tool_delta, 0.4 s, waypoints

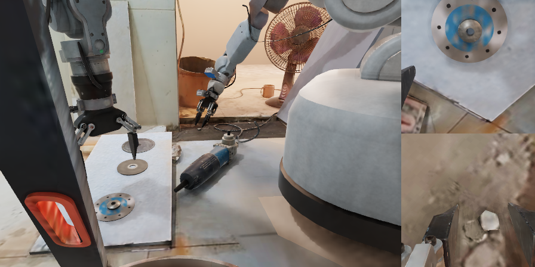R -5 349 1074, -40 82 -42, -72 0 69, 41. L -180 241 454, 7 100 -1, 73 -4 69, 101. Camera 379, 0 34 94, 100 0 0

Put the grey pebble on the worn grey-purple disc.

R493504497498499500499 L500500500500500500501
